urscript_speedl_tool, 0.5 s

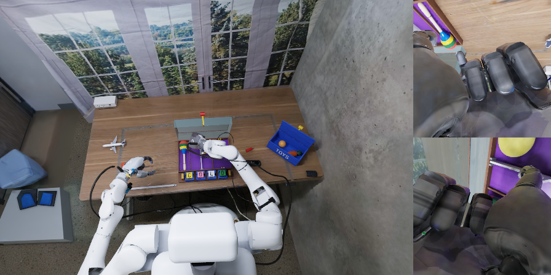R -41 1248 679, 28 84 46, 81 5 -58, 69, tips -54 -128 243, -51 -210 243, -15 -141 140, 8 -146 132, 23 -149 128. L -291 1163 496, 40 90 15, -35 0 94, 40, tips -65 136 233, -64 184 233, -27 144 136, -6 144 133, 13 147 129. Camera 1353, 0 86 51, 100 0 0

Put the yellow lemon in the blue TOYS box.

speedl(in_tool([0.039, -0.019, 0.064, -0.25, -0.05, 0.24]), a=5) # right
rq_move(58) # right
set_thumb([0.000, 0.000, 0.000]) # right
set_index([0.000, 0.000, 0.000]) # right
set_middle([0.000, 0.000, 0.000]) # right
set_ring([0.000, 0.000, 0.000]) # right
set_little([0.000, 0.000, 0.000]) # right
speedl(in_tool([0.000, 0.000, 0.000, 0.00, 0.00, 0.00]), a=5) # left
rq_move(139) # left
set_thumb([0.000, 0.000, 0.000]) # left
set_index([0.000, 0.000, 0.000]) # left
set_middle([0.000, 0.000, 0.000]) # left
set_ring([0.000, 0.000, 0.000]) # left
set_little([0.000, 0.000, 0.000]) # left
